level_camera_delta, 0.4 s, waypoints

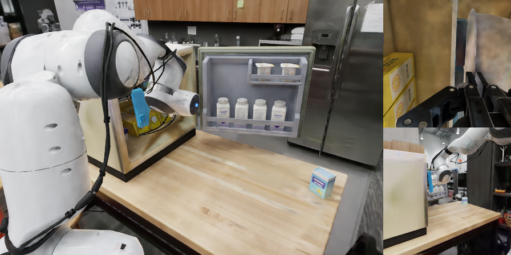R -267 316 963, -79 7 61, -5 -100 5, 8. Camera 622, -2 44 90, 100 4 0

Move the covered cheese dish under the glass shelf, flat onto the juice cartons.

R500498499498500497492
